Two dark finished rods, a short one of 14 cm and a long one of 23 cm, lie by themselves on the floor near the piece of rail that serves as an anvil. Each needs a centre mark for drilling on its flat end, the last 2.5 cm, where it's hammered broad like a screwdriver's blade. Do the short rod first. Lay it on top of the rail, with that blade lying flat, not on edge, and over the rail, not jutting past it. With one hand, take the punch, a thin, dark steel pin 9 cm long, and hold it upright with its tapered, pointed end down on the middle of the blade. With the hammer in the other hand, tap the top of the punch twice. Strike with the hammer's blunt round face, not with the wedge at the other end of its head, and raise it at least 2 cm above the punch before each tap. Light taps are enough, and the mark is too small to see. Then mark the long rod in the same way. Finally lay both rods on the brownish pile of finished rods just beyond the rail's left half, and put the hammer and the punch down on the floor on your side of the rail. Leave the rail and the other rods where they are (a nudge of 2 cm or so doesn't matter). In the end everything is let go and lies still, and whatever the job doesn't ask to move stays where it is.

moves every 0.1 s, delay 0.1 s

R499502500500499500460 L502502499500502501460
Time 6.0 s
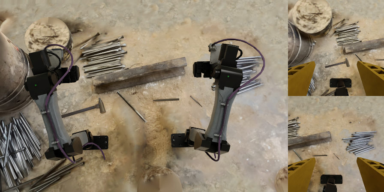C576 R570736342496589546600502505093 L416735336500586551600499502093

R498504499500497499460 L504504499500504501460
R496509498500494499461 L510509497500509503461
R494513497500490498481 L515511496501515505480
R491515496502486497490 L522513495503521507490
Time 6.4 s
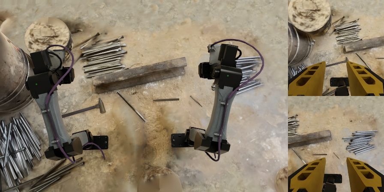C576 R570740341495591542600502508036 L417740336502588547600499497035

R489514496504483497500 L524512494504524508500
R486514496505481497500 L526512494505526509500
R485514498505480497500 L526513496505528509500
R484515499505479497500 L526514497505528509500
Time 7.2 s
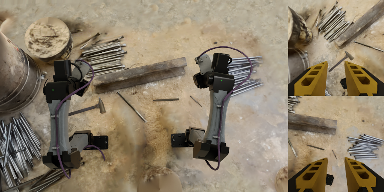C576 R565755337489592537591495540035 L433754331513590541584512447034

R484516498504479498500 L526515496505528508500
R484516498504479498500 L525516496505527508500
R484516497504480498500 L525516496505527508500
R484516497504480498500 L524516496505527508500
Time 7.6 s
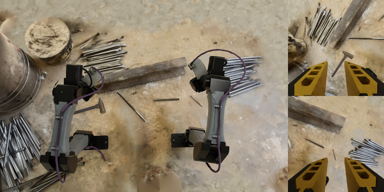C576 R562762335486593534582492556035 L442762328518591537565517426034

R484516497504480499500 L524515496505527508500
R485517497504480499500 L524516496505527508500
R485517497504480499500 L525516496505527507500
R484517497504479499500 L525517496505526507500
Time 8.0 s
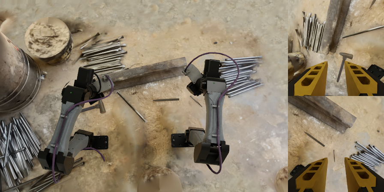C576 R559769333483594530571490570035 L450768326521593531541521411034

R484517497504479499500 L525518496504526507500
R484517497504479499500 L525519496504526508500
R484518496503480499500 L524521496503526508500
R484518496503480499500 L524523496502526508500
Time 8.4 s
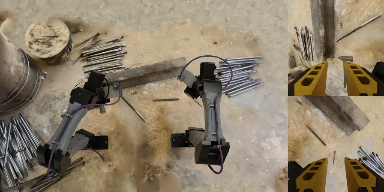C576 R556777332481595526556488582035 L459775324522594527514525404034

R484518496503480500500 L524523496502526508500
R484519496503480500500 L525522496502527508500
R484519495502480500500 L526523496502527508500
R484520495502480499500 L525523495502527508500
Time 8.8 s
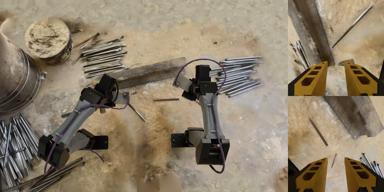C576 R553784330480595523539486591035 L467782322521595521485524404034

R484521495501480499500 L525524494501527508500
R485523495500481499500 L524524494501527507500
R486524495500481499500 L524524494501527507500
R490516496500486500500 L516517496501519505500
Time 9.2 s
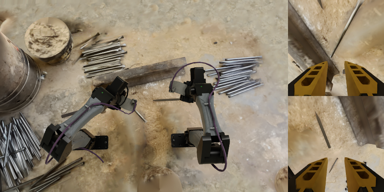C576 R549790329479596519521486597035 L475790320519597515459522412034

R490515496500487500500 L515515496502518505500
R490514497500488500500 L514514495501517505500
R490516494499488500500 L514516494500517506500
R492512494499491500500 L509513495500512505500
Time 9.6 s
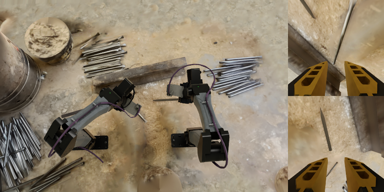C576 R547795328479596517509485598035 L480794318517598513443520420034

R494510495499492500500 L508509497501511504500
R494509496499493500500 L508507497501510503500
R494510495498493500500 L508508496500510503500
R495510494498494500500 L507508496500509503500
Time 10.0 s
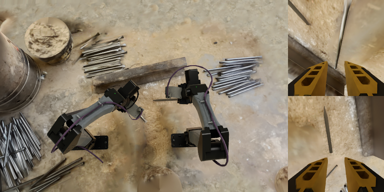C576 R546797328478596516503484599035 L483797317515598512436519426034

R495510493498494500500 L507507496500509503500
R495510493498494500500 L507507496500509503500
R495510493498494500500 L507508496499509503500
R496508494498496500500 L505505498500506503500
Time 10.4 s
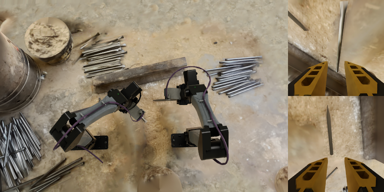C576 R545799328478596515498484599035 L484799317514598511430517431034

R497506494498497500500 L503502499500504502500
R498504495498498500500 L503499499500503501500
R499504494497498500500 L502499499
R499504494497499500500 L502499499
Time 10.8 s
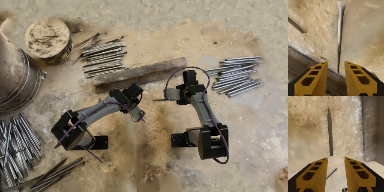C576 R544799328478596515496484599035 L485800316513599510429517432034

R499504494497499500500 L502499499
R499503494 L502499499
R499503495 L502499500
R499502496 L502498501
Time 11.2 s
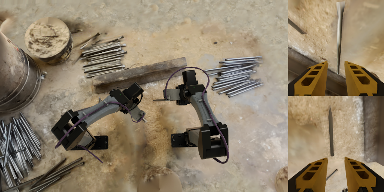C576 R544800327478597514496485599035 L485800316513599510427517433034

R499501497 L501498501
R499500498
hold
hold
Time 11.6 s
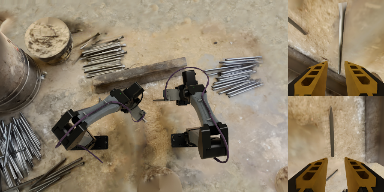C576 R544800327478597514495485599035 L486799317514598510427517434034

R501511497492500499500 L498514498496500505500
R502523496485499498500 L497527496492500509500
R502526497484499498500 L497532496490500511500
R501518502488500498500 L496529496491500510500
R499506510495500499500 L498518498494500506500
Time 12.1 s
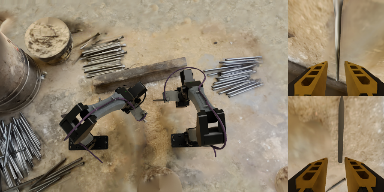C576 R545810323481598495494504600035 L485809316504600502426504433034

R499503510496501500500 L498512498496500504500
R500502509497501500500 L498509498497500504500
R500501509498501500500 L498508498497500503500
R500502508 L498507498497500503500
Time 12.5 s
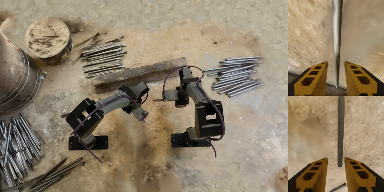C576 R544811324482598490494510599035 L486812316500600499426499433034

R500504507498501500500 L497507497497500503500
R500504507499501500492 L496505497498500502491
R500504507499501500492 L496504496498500502491
R500504505500501500470 L496504496498500502470
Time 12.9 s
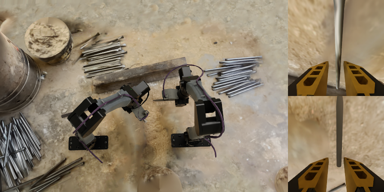C576 R544811325482598488494511599027 L486813316499600498426498433026

R500504504499501500474 L496504497498500502474
R501504500498501500491 L497504497499500501491
R501503499498501500491 L497504497499500501491
R501503499498501500491 L497504497499500501491
